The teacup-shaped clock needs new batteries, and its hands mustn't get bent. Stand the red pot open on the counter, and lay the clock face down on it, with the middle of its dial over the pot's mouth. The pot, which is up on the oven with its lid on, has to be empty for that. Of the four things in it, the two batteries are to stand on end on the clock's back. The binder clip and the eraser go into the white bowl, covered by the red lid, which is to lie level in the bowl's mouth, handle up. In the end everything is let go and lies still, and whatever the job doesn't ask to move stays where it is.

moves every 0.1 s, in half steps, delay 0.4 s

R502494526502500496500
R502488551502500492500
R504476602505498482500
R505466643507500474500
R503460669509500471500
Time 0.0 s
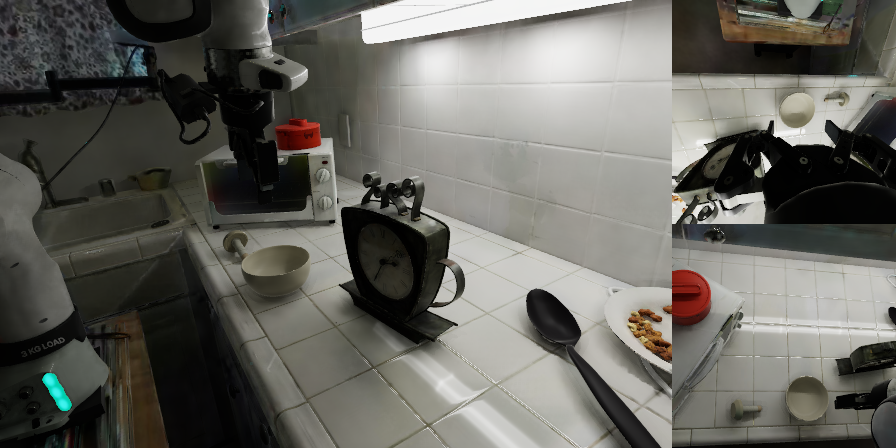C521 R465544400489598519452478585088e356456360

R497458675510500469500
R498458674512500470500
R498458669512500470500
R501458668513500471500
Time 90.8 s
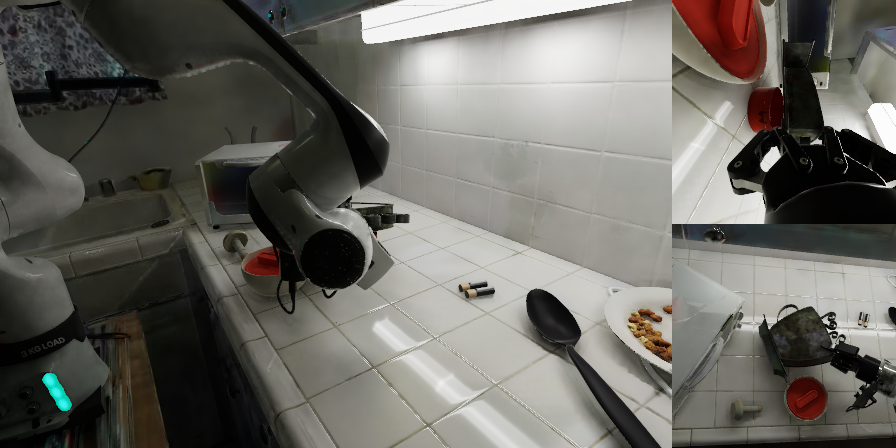C521 R501568428502523597506403522051e417463366

R517454507510500490490
R517454507511500488490
R516454508511500488490
R513454509510498490490
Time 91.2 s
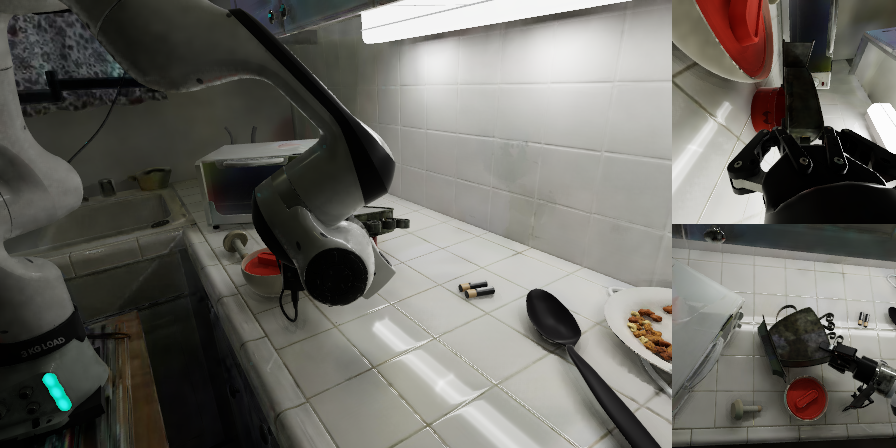C521 R501570429501522598506403522051e420465366

R505462507508498493490
R500474504505498496490
R496486500
R494494499
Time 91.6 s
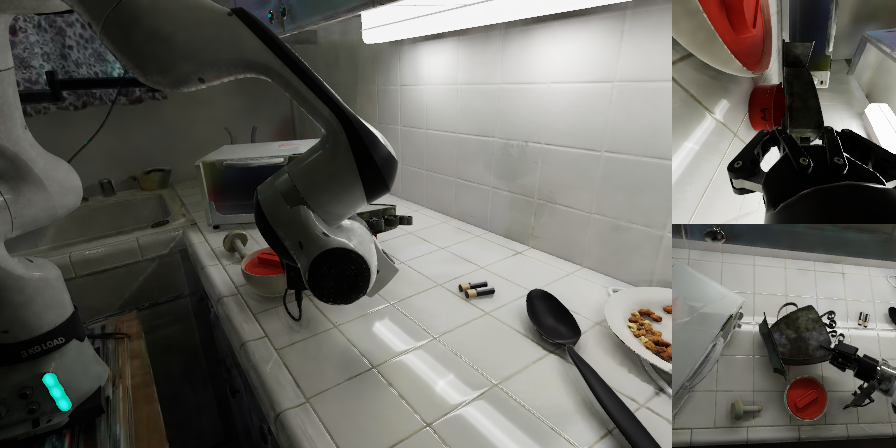C521 R503568429502520598502402520051e420465367

R494500499
R494502499
R494502499
R494502499
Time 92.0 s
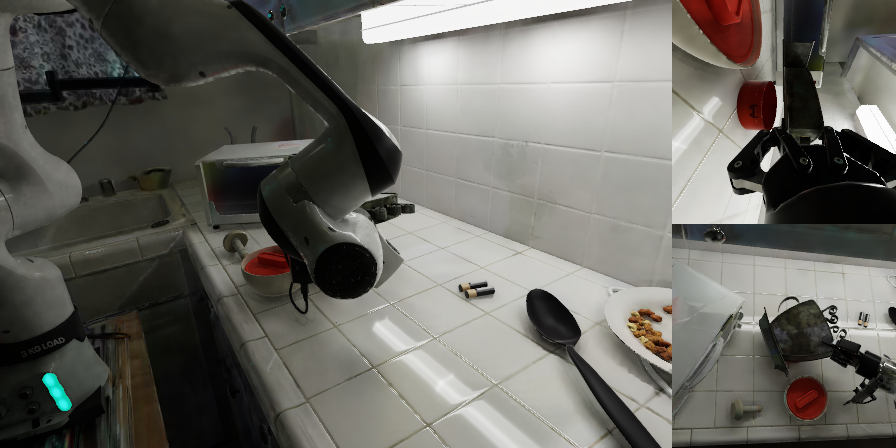C521 R503564430502517598500402517051e419465367

R494502499
R496502500
hold
hold
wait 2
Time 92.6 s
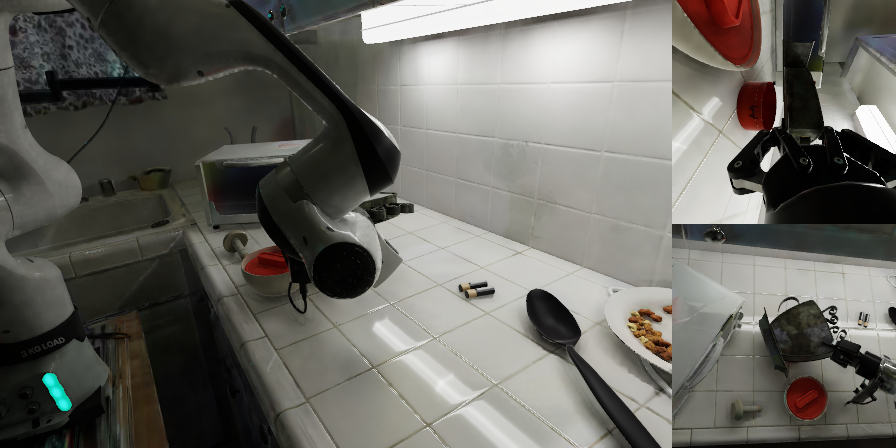C521 R503564430502517598500402517051e419464367

R503508499
R504516500
R505528503
R507540504
R510548503497502501490
R510552503495502502490
R512550504493502501490
R512544504493500501490
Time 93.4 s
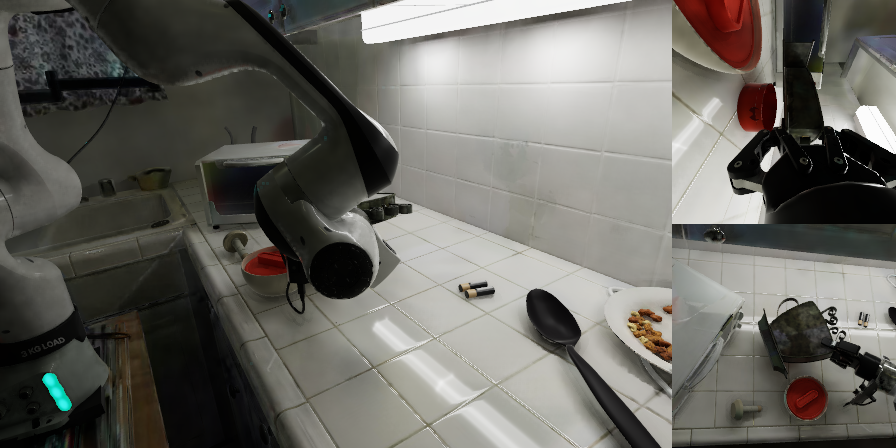C521 R502565430501517598500402517051e419464367

R511540506493500501490
R511538506493500501490
R509538505493498501514
R510540503491498500508
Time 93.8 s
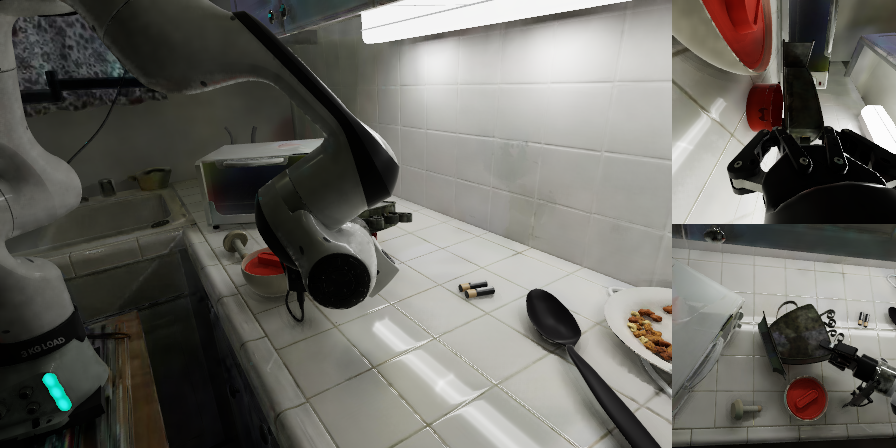C521 R502570429502519598501402519051e421465367

R510544503491498500530
R510550503489498499523
R510550503489500499527
R511552501488500501517
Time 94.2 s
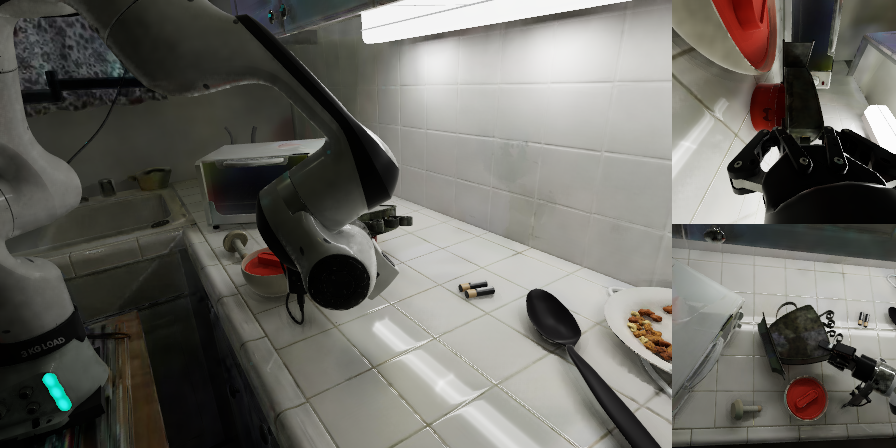C521 R502571430503520598501402520057e421466367

R509550500488500501507
R509548500491500500500
R509548500491500500500
R509548500491498500500
